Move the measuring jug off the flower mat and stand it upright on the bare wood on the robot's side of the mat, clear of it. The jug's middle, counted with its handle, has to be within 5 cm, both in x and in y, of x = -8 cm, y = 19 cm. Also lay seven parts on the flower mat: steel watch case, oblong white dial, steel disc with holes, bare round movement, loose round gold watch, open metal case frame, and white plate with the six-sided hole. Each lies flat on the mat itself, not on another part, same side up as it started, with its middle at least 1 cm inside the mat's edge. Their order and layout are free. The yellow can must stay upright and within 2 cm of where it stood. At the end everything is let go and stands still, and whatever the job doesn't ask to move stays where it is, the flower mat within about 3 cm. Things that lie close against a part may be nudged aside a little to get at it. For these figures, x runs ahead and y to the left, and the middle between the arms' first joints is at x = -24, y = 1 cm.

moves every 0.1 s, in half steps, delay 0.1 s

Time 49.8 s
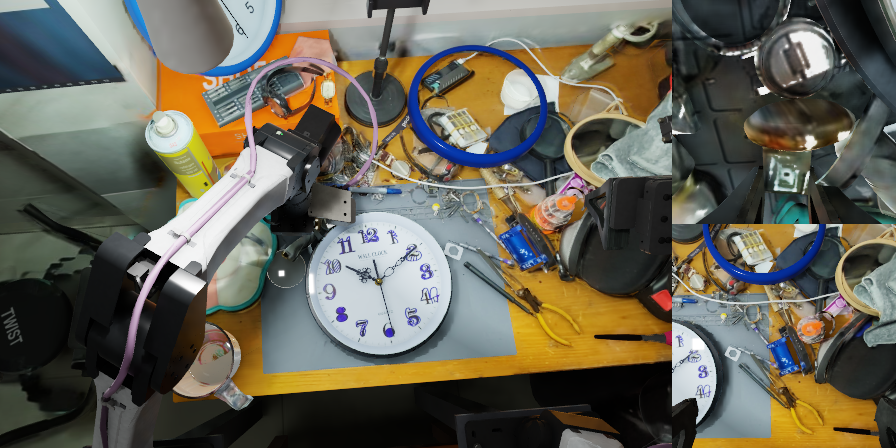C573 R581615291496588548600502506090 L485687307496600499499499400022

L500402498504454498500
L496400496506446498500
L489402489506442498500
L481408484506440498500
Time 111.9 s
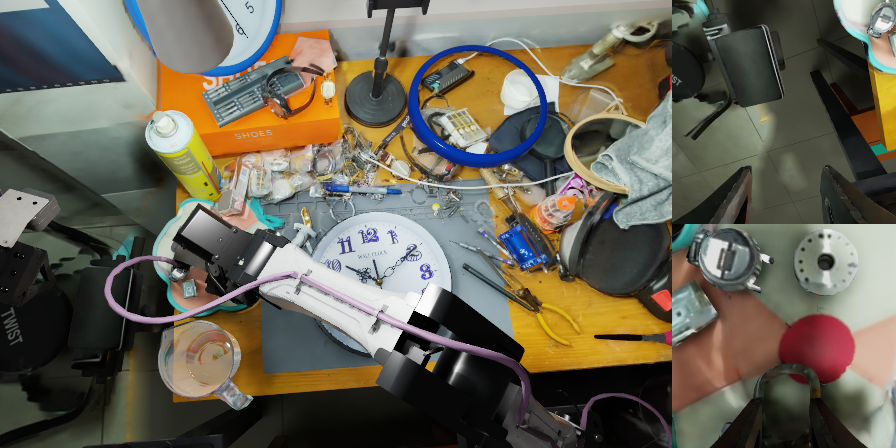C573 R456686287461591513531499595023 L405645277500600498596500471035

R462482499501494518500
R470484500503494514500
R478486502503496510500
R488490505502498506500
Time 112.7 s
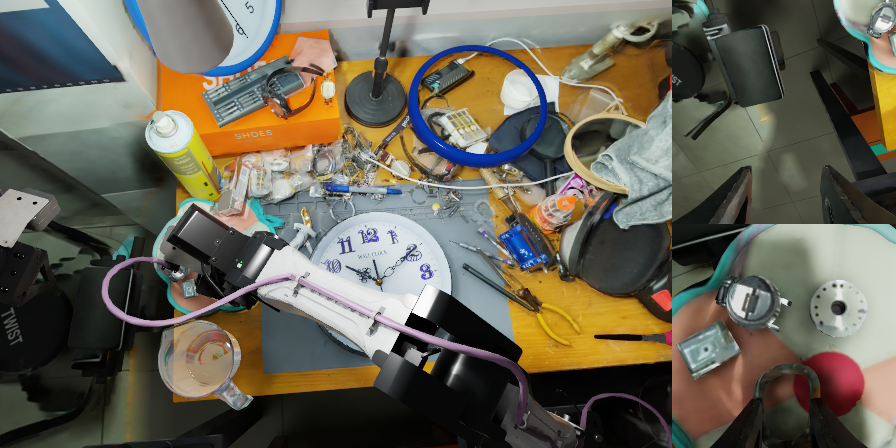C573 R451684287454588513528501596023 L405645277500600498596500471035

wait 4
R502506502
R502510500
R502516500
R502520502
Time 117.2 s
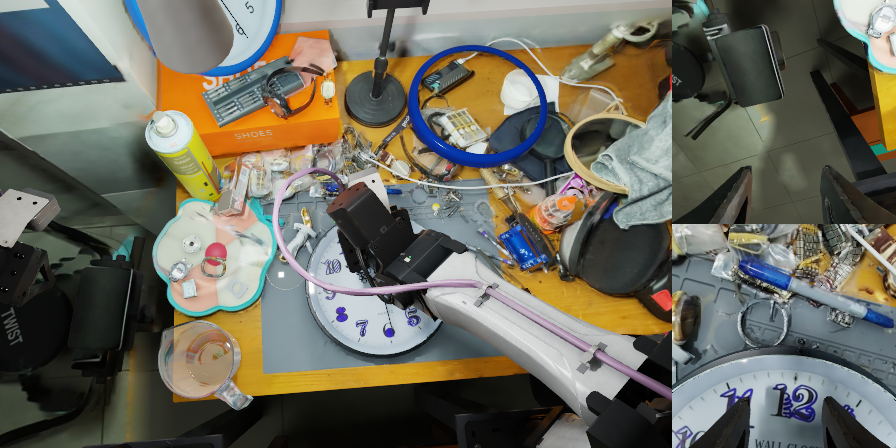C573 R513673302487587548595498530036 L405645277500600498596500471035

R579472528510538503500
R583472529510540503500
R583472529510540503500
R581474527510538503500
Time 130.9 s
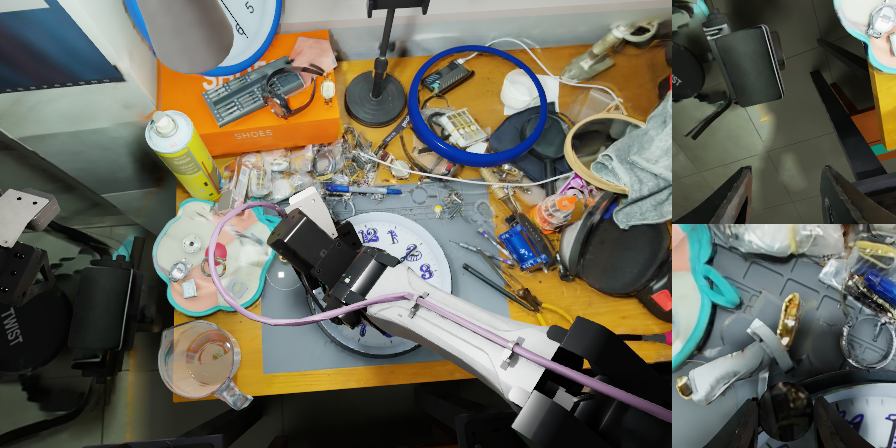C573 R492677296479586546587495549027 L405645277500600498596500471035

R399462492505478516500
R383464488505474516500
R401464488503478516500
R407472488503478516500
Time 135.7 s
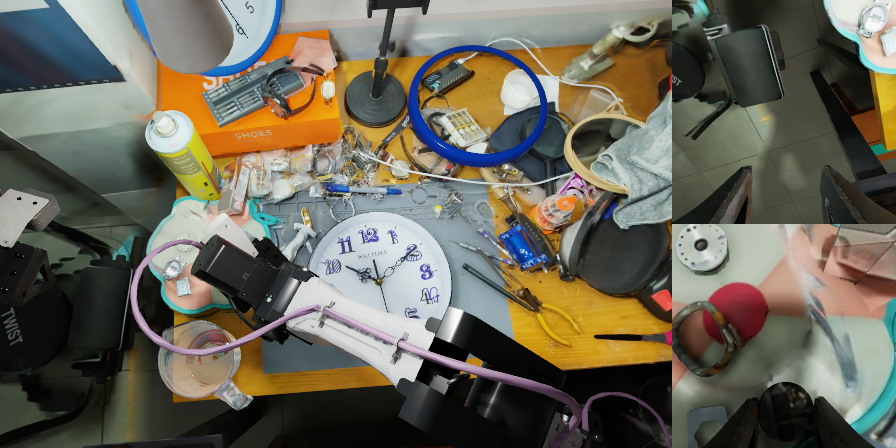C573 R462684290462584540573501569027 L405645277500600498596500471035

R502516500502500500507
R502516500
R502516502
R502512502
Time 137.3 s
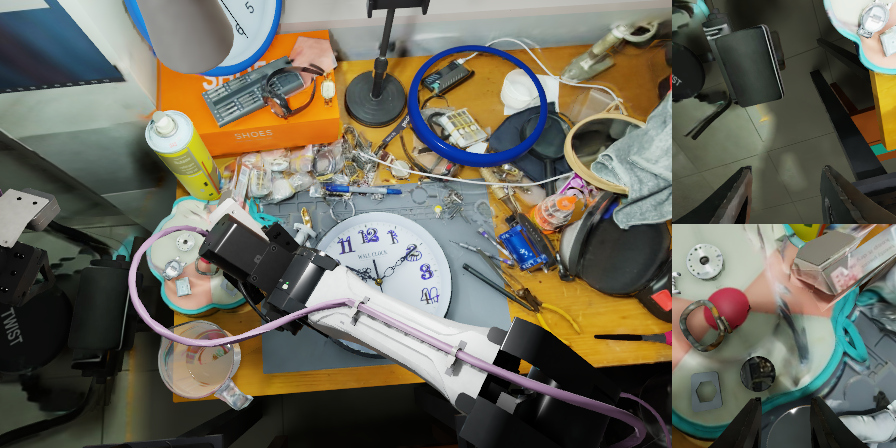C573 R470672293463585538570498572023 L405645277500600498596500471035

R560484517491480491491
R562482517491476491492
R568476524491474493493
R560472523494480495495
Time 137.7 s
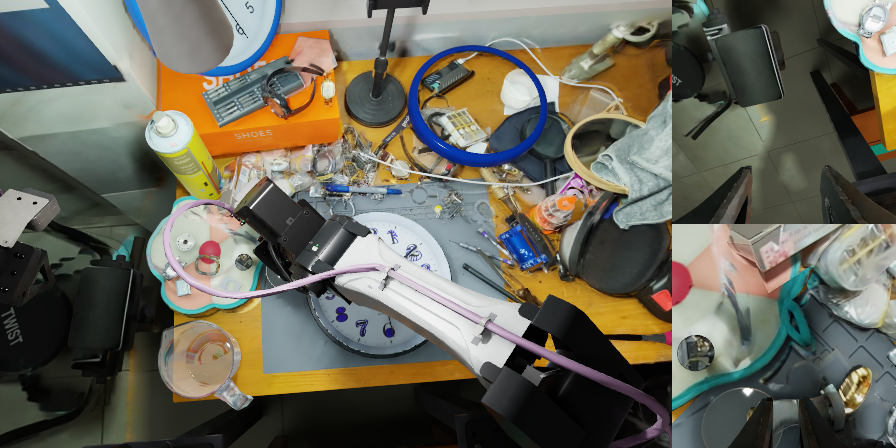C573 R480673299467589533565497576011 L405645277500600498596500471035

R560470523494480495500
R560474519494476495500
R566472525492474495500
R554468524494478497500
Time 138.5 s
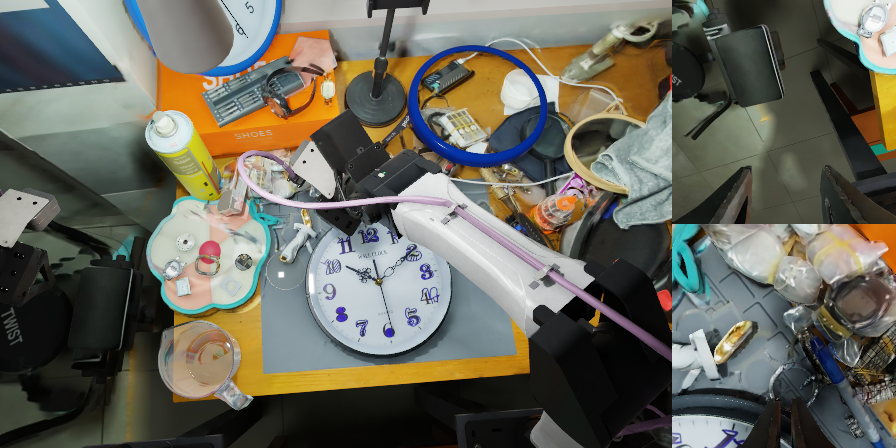C573 R501671313471592525555494584005 L405645277500600498596500471035

R556494521489478493500
R556500517485476491500
R564500525485476491500
R554496518488480495500
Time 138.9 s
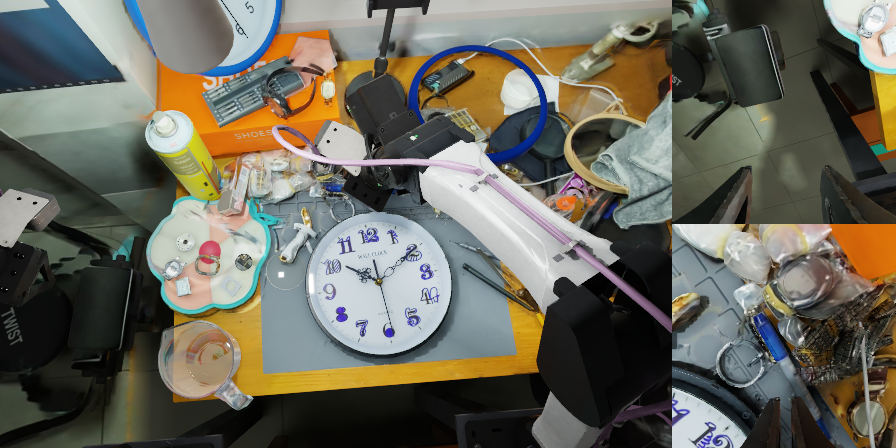C573 R511670320474594522548493587005 L405645277500600498596500471035

R558496517487478493500
R556496517485476493500
R562498525485476493500
R553498516486480495500
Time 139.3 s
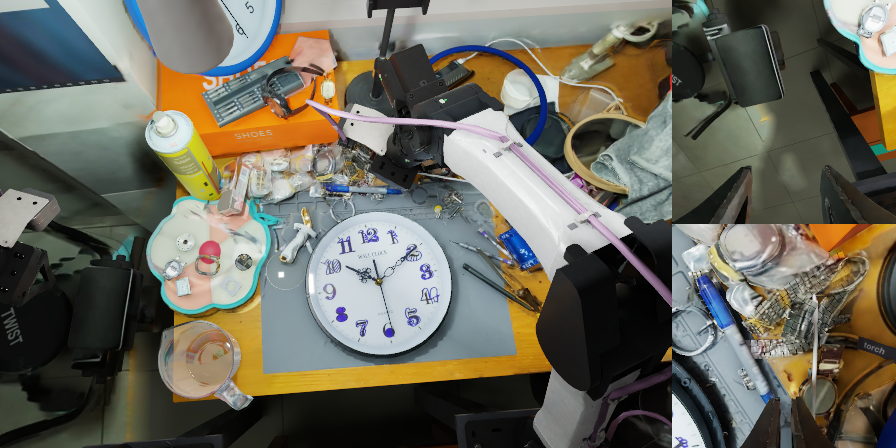C573 R521670327477595519542492590005 L405645277500600498596500471035

R547512506484482495500
R530520500484480497500
R524524502486482497500
R520522498486484499500
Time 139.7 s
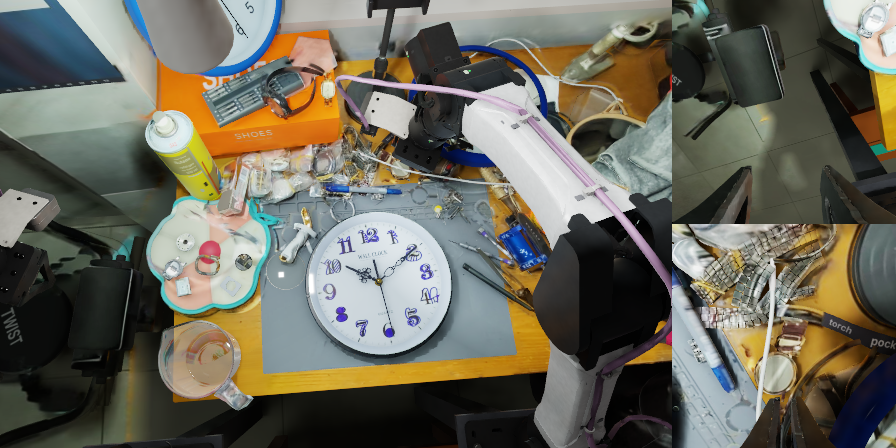C573 R529672333480597515536493593005 L405645277500600498596500471035

R516510495488490501500
R505508494490492503500
R497510490490494505500
R493514491490494505500
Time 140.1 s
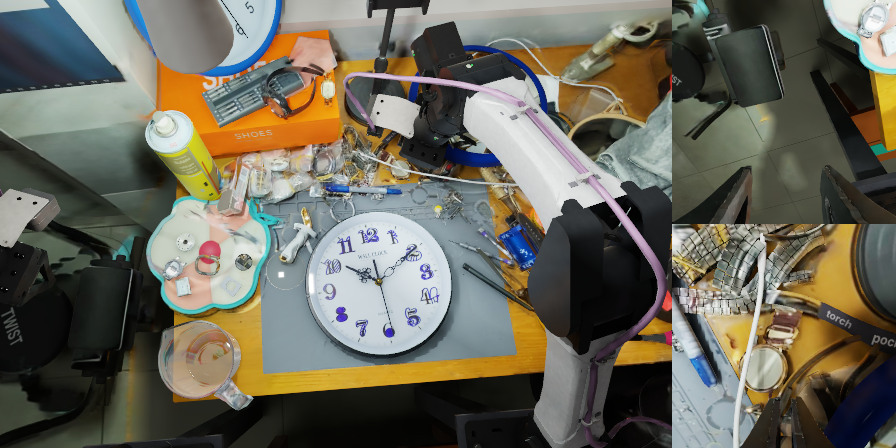C573 R532675334482598512532495594005 L405645277500600498596500471035

R493516491492496505500
R492514495494496504500
R492512495495498506500
R493516493492498505500
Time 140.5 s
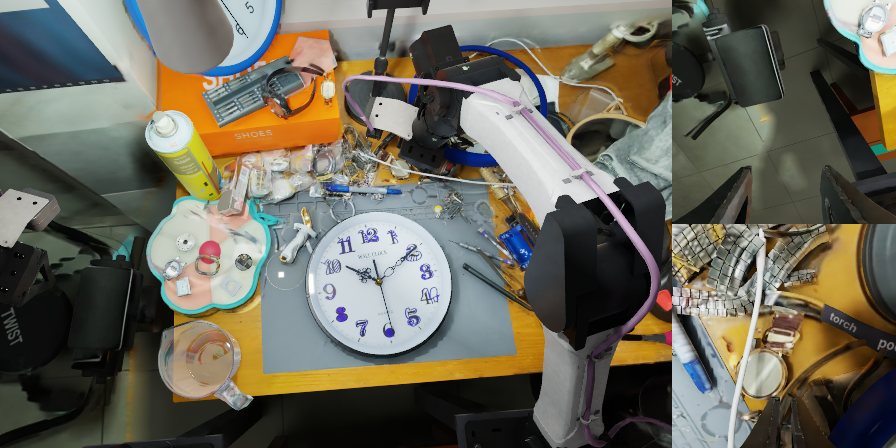C573 R532677335482598512532495595005 L405645277500600498596500471035

R493514489490498505500
R495512486490498505500
R495504486492498505500
R495500486492498505500
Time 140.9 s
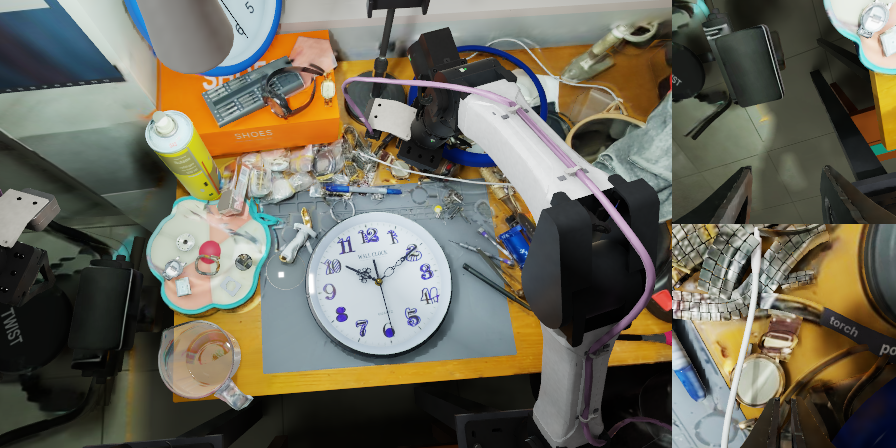C573 R531679335482598511532495595005 L405645277500600498596500471035

R495502484492498505500
R495502484492498505500
R497502484492498505500
R497502486492498503500
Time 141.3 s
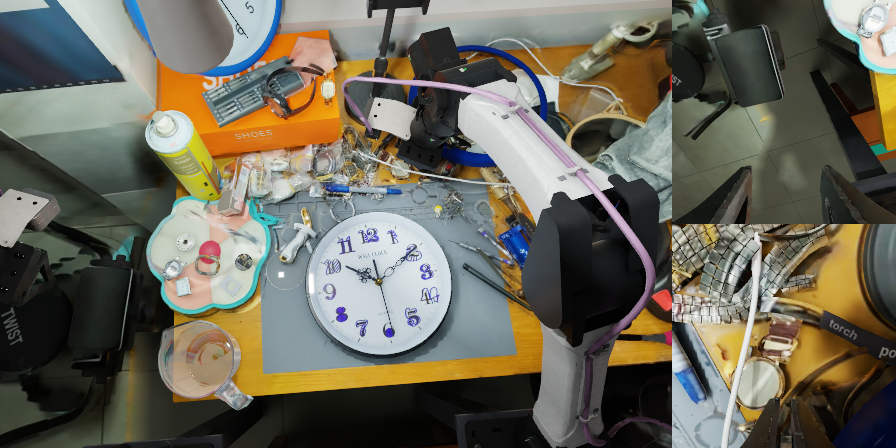C573 R531679335480597511531495595005 L405645277500600498596500471035

R499502488494498502500
R501502492
hold
hold
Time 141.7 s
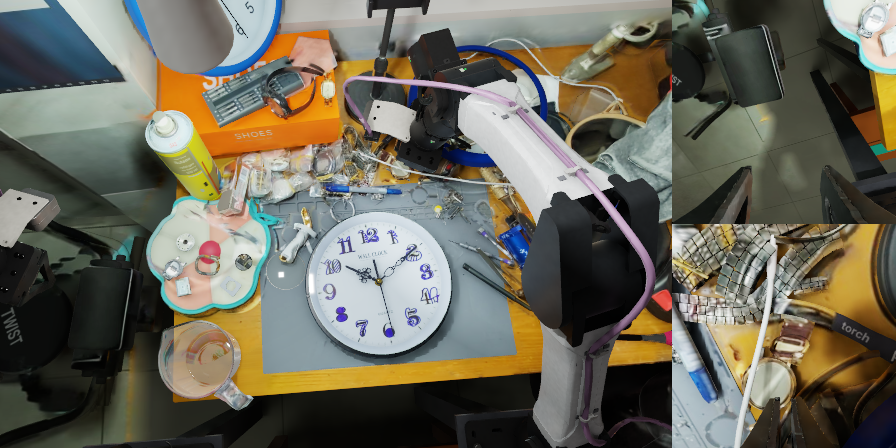C573 R530679334479597509530498595005 L405645277500600498596500471035

hold
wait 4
R498512500
R498520500
R496524500
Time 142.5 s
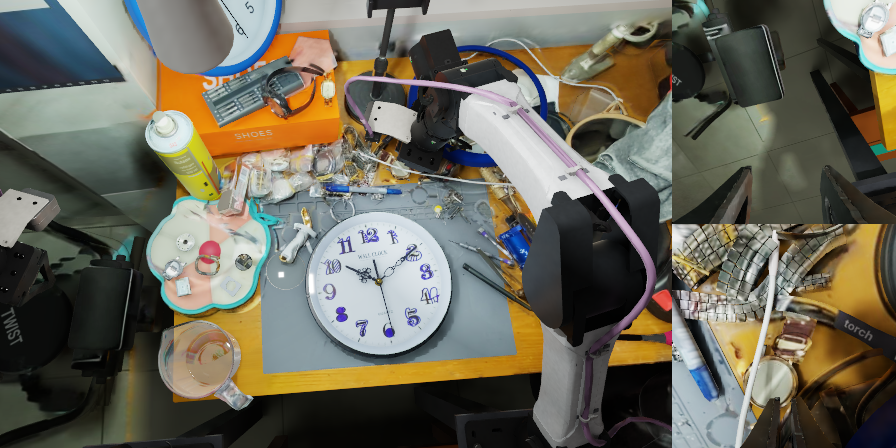C573 R531680333479597508530499595005 L405645277500600498596500471035

R496520502490500495500
R494512504481500492500
R493506507483500493500
R496502496489500493500
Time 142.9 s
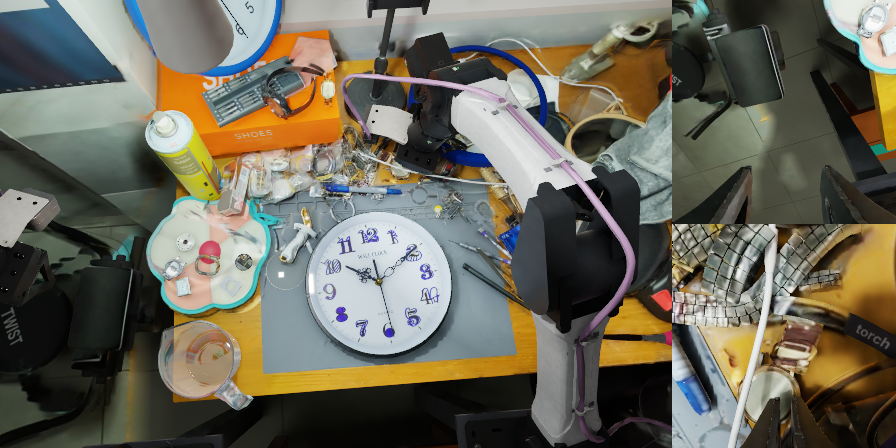C573 R530684334481598503530503595005 L405645277500600498596500471035

R499496486492500495500
R499494492
R498494498500502498511
R494494499502500498511
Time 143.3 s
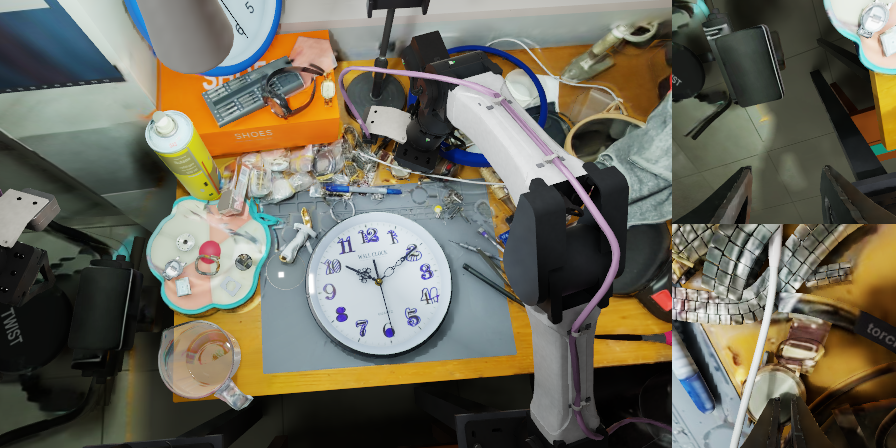C573 R531685333482598498531508595007 L405645277500600498596500471035

R492494497502500498523
R492494495502500498516
R493492493502502498521
R491490493504502498513
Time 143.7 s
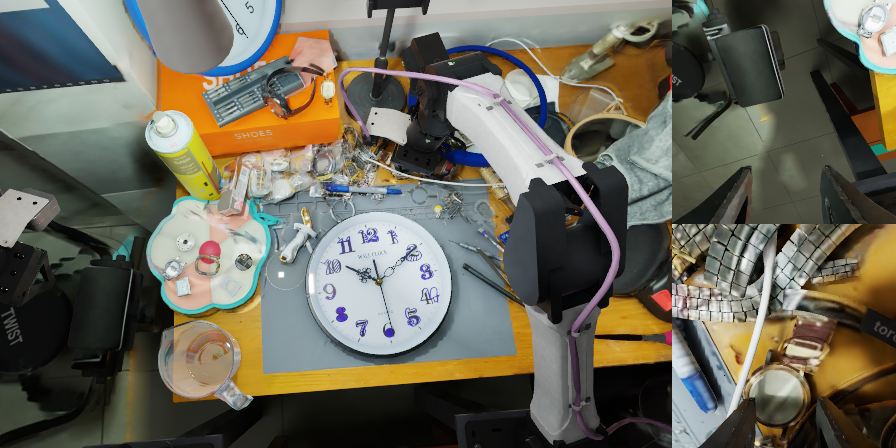C573 R531686332482598497531509595033 L405645277500600498596500471035

R490486499506500500507
R488478505508500499500
R487472509510500499500
R487472509510500499500
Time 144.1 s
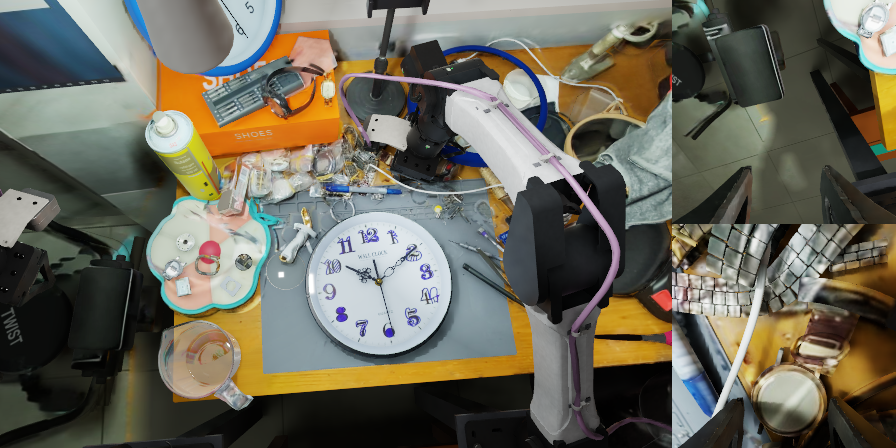C573 R532688330483598495531511595042 L405645277500600498596500471035

R487472509510500499500
R489472509508500501500
R495474508506502501500
R499482506
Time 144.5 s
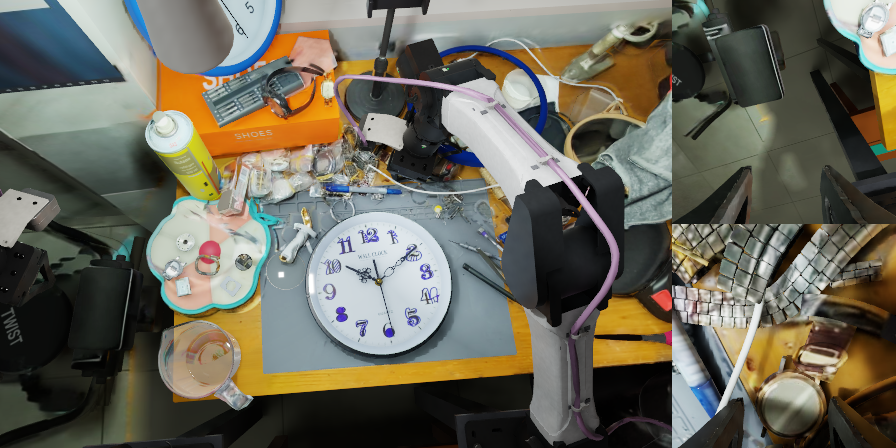C573 R530686331483599497530508595042 L405645277500600498596500471035

R500490504
R502496504
hold
hold
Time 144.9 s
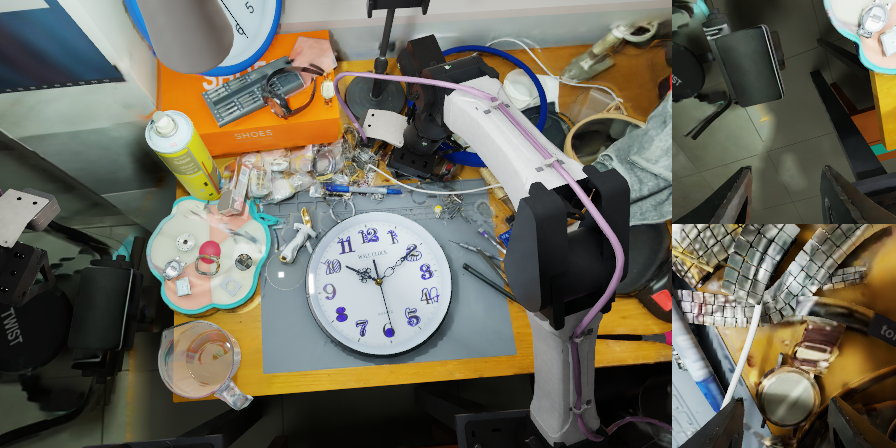C573 R530684331483598498531507595042 L405645277500600498596500471035

R502504502
R502508502
R502512502
R502518502
R502522500
R502526498
R502530496
R503534494
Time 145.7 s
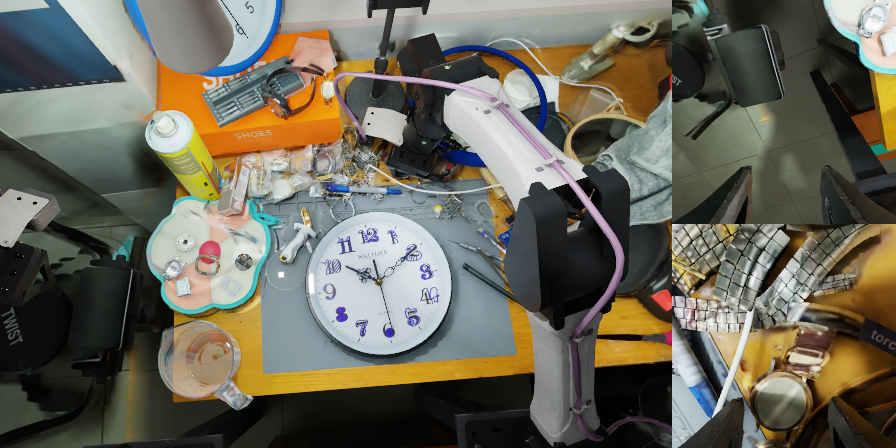C573 R529684332482598500531506595042 L405645277500600498596500471035

R505532492
R505530490
R505528490
R505526492
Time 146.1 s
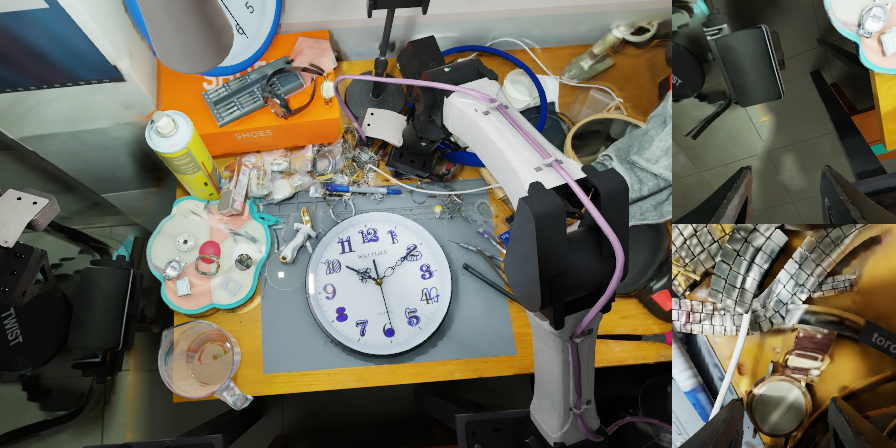C573 R529685332482598501531505595042 L405645277500600498596500471035

R505526492496500498495
R505526492496500498495
R503524492496500498491
R502516496496498498491
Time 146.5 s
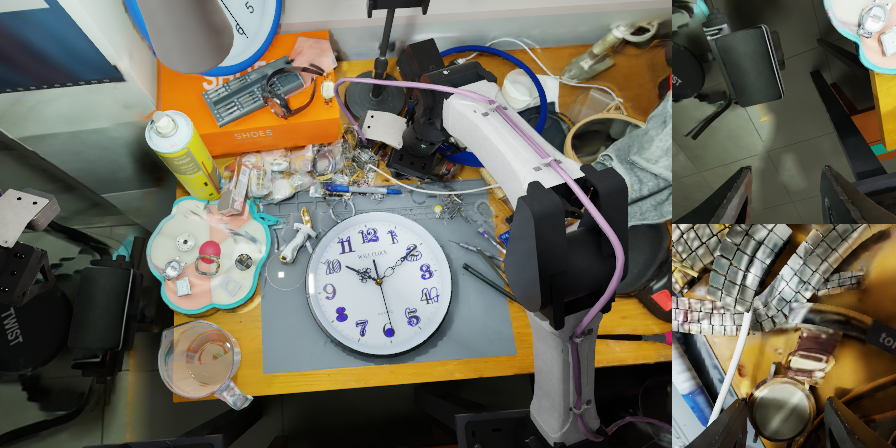C573 R530687332482598500531506595037 L405645277500600498596500471035

R502514496498498498491
R502514498498500498491
R502514496496500498491
R503514494496500498491
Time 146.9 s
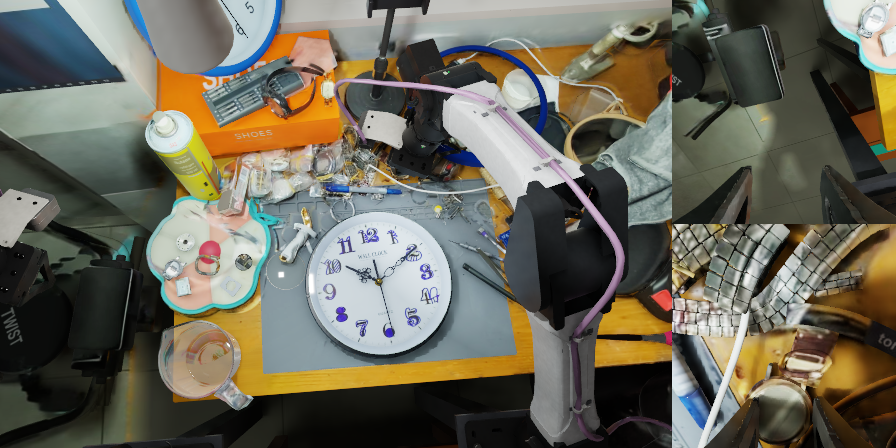C573 R529687332482598501531505595025 L405645277500600498596500471035

R503514492494500499491
R503514490494500499491
R503514488494500499492
R503514486492500499494
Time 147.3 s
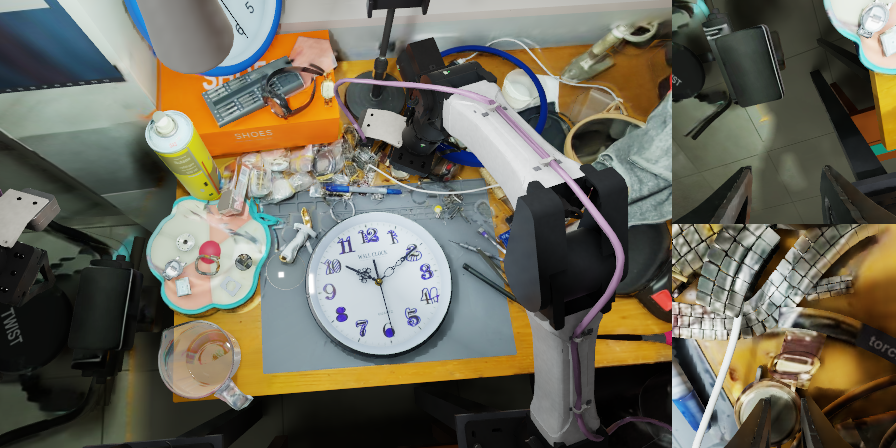C573 R529686333482598502531503595013 L405645277500600498596500471035

R503514484492500499495
R504514482490500497495
R504514480490500497495
R504514478490500497500
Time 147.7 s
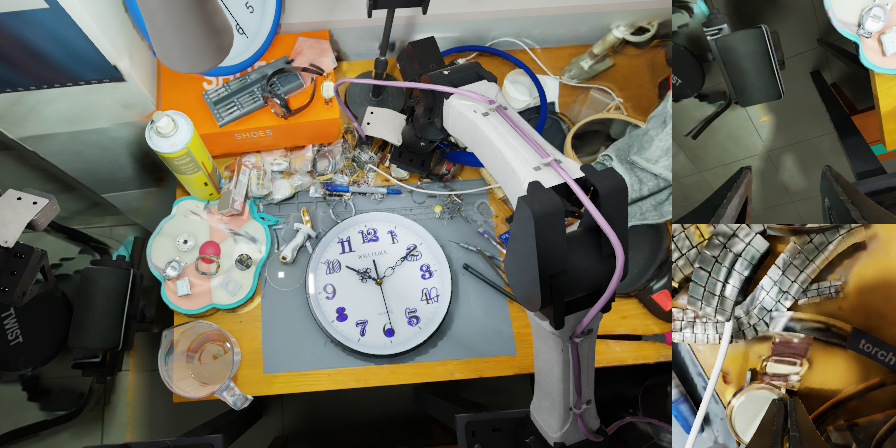C573 R529686334482598504531502595001 L405645277500600498596500471035

R504514478490500497500
R506514477490500497500
R504514480490498497500
R504514480490498497506
R504514480490500497500
R504514480490500497500
R504514480490500497500
R506514479490500497500
R506514479490500497500
R504514480490500497500
R504514480490500497500
R504506482490498497500
R503498486490500497500
R503490490490500497500
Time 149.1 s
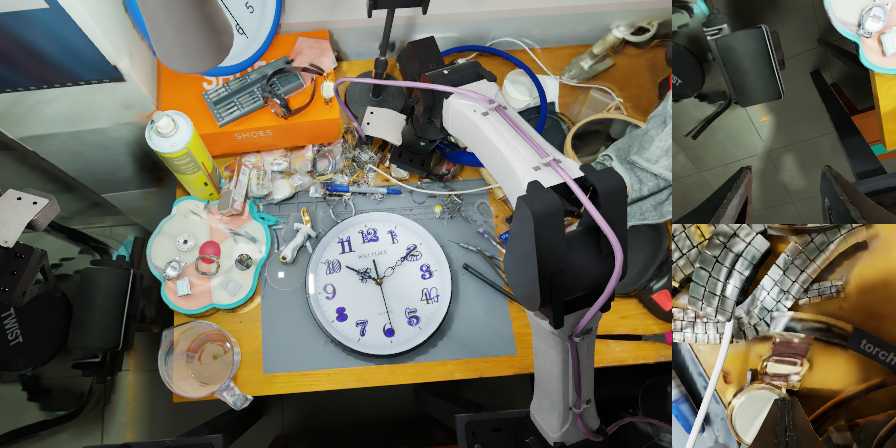C573 R529686334482598503531503595000 L405645277500600498596500471035

R501482492492500499500
R503482488494500499540
R505480486498500500540
R503480494504500500529
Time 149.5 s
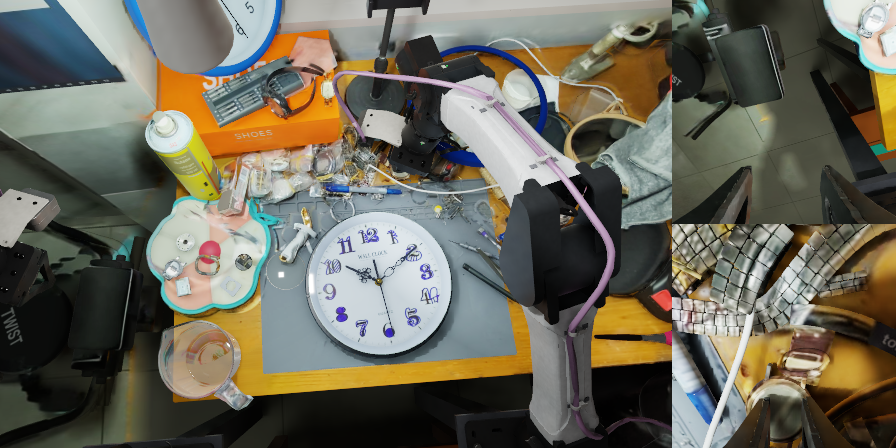C573 R529686331482598495531510595027 L405645277500600498596500471035

R505484510510500499506
R505484514512500499500
R505484516512500499500
R505484516512500499500
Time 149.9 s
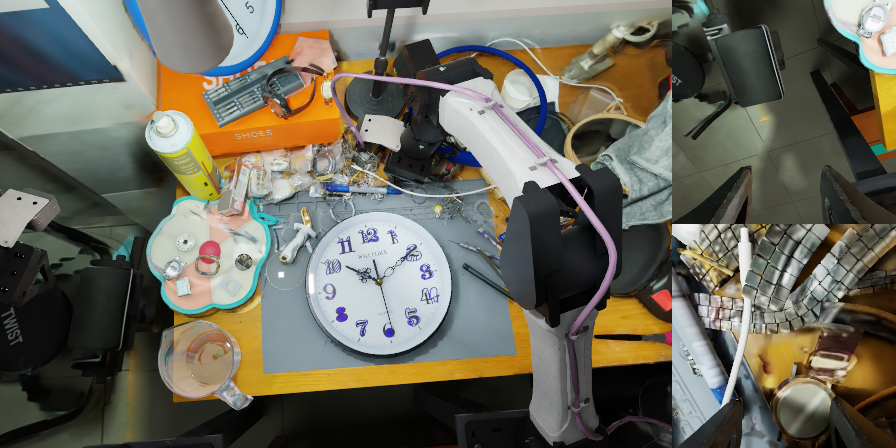C573 R528686329482598494530511595043 L405645277500600498596500471035

R505484518510500499500
R505484516510500499500
R505484518510500499500
R505484516510500499500
R505484516510500499500
R505484516510500499500
R506476520510500499500
R508470521510500499500
R508468523510500499500
R508466523510500499500
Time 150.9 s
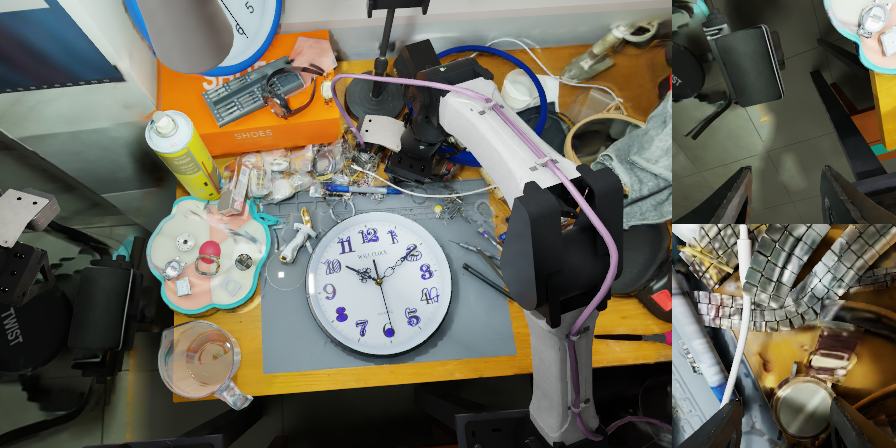C573 R529686328483598494530511595044 L405645277500600498596500471035

R504472528512500501500
R502478528514500503500
R500484528514500503500
R500488526514500503500
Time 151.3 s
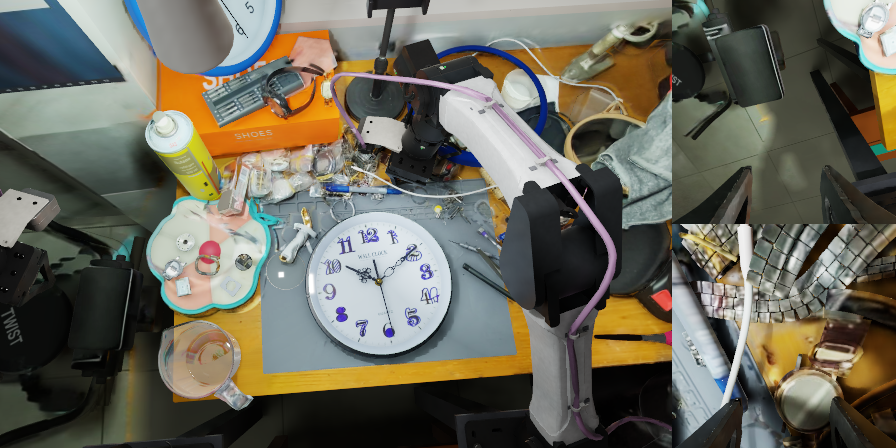C573 R530686328484598492531512594044 L405645277500600498596500471035

R500488526514500503500
R500488526514500503500
R500488526514500503500
R500488526514500503500
R500488526514500503500
R500488526514500503500
R500488526514500503500
R500488526514500503500
R500478530518500504500
R501468534521500506500
R503458538523500506500
R503450540525500508500
R503446538523500506500
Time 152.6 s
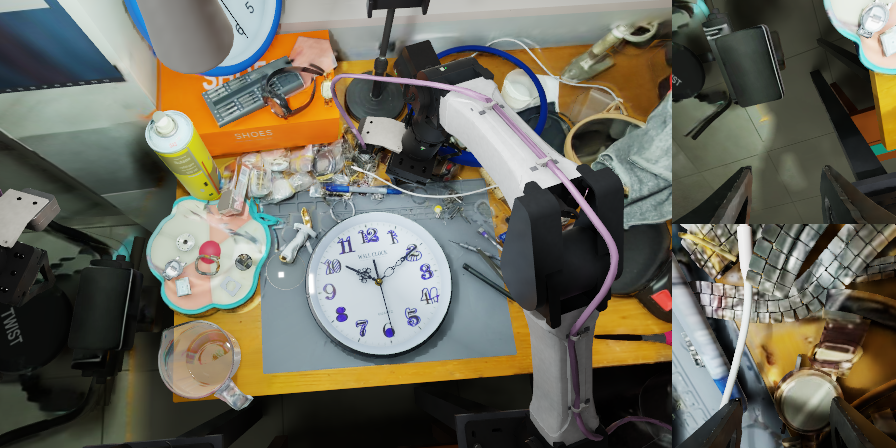C573 R530686328484598493531512594044 L405645277500600498596500471035

R501444536521500506500
R501442532518502504500
R500438530518502504500
R501440532518500504500
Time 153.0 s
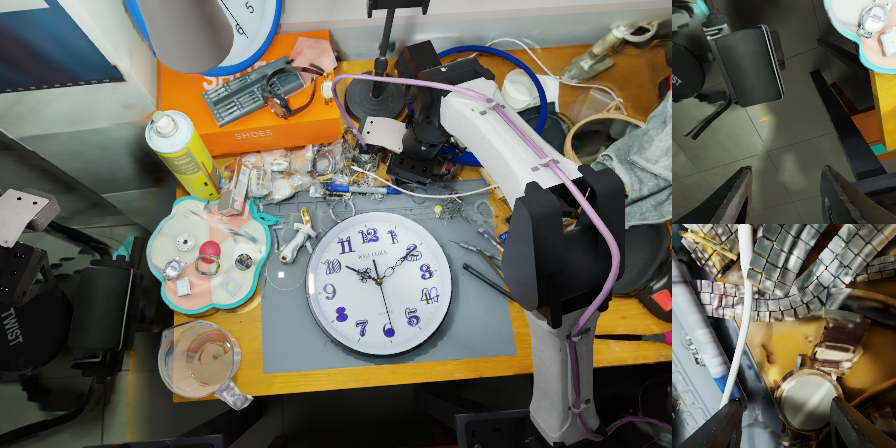C573 R530685328484598493530512595044 L405645277500600498596500471035

R501440534518502504500
R499440536520502504500
R497442538523500506500
R497444538523500506500
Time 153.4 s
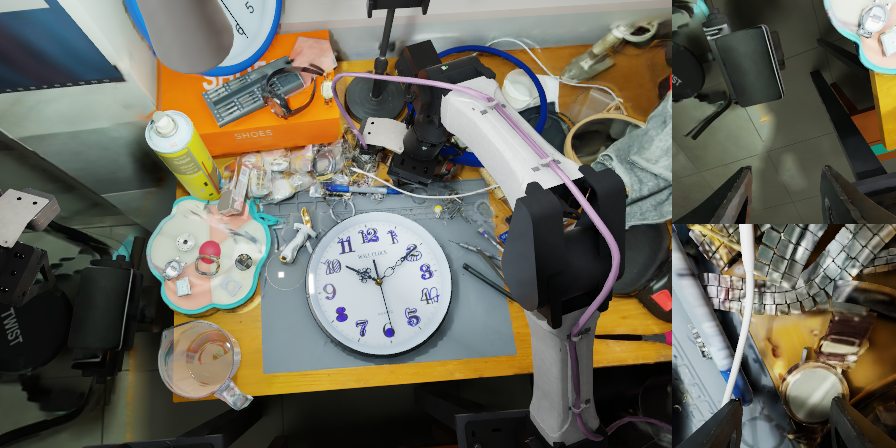C573 R530685327485598491531513594044 L405645277500600498596500471035

R497444538523500506500
R495444539523500506500
R495450535521500506500
R494466525514500505500
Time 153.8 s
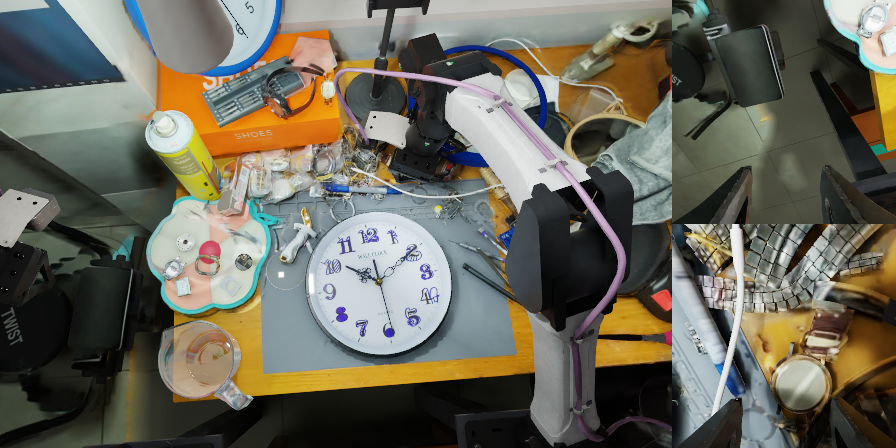C573 R530681330484599496531509595044 L405645277500600498596500471035

R497488510506500501500
R498506500
R500512496
R500512496
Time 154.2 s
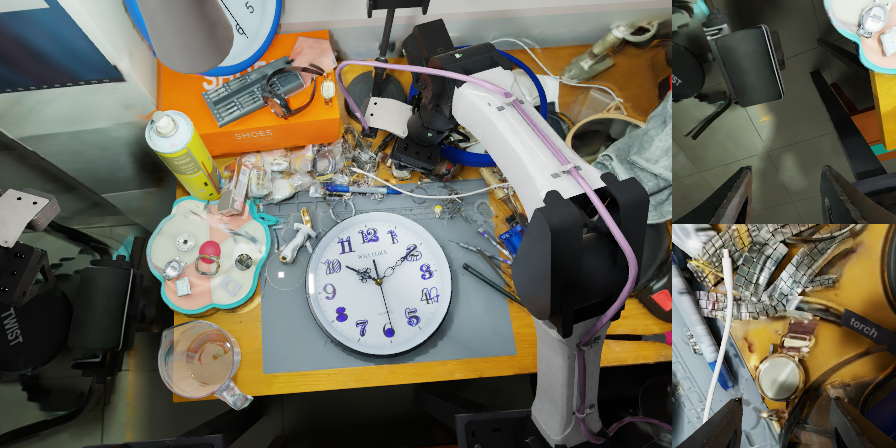C573 R530677332482598502531503595044 L405645277500600498596500471035

R500512494
R500512496
R500512496
R500510496
R500510496
R500510496
R500510496
R500510496
R500508496
R500506498
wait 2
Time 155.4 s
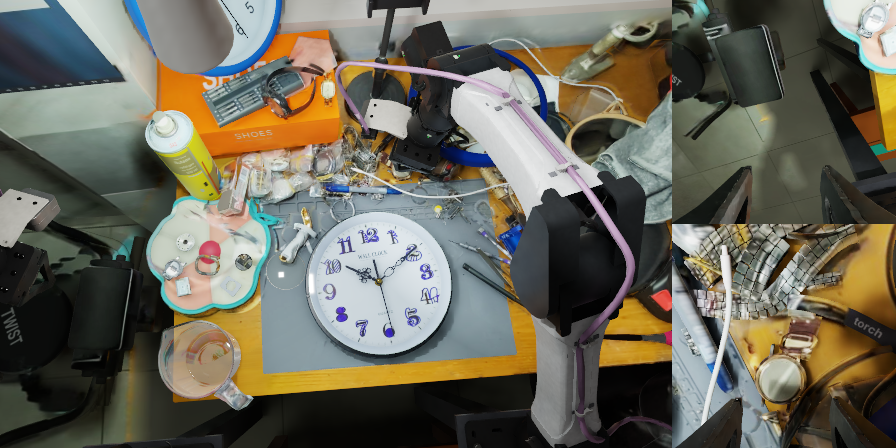C573 R530678332482598501531504595044 L405645277500600498596500471035

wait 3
R502506498
R502512498
R502520496498500500500
R501526494
R502522496
R502522496498500500500
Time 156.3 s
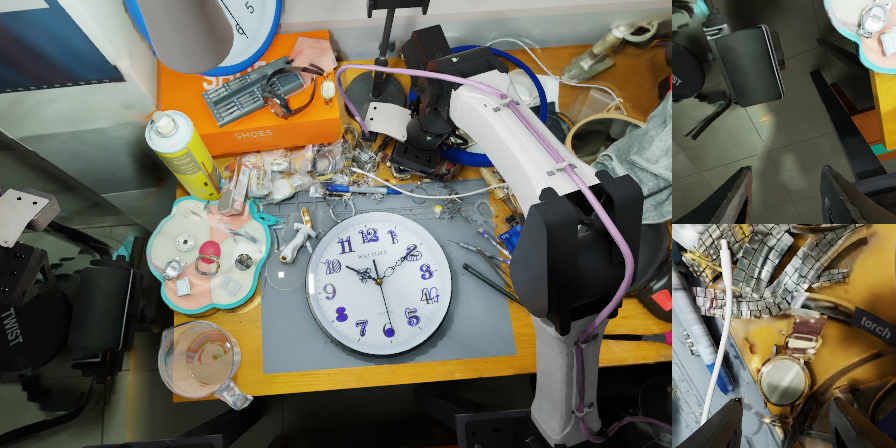C573 R530680331483598500531505595044 L405645277500600498596500471035

R500522498
R500520496498500500500
R502524496
R502524496496500500500
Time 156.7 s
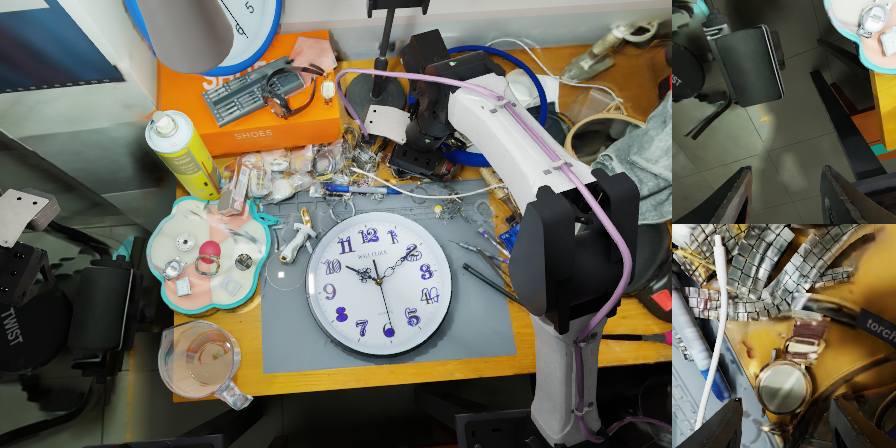C573 R530682331483598500531505595044 L405645277500600498596500471035

R502522496
R502518496
R500510498
R500506498
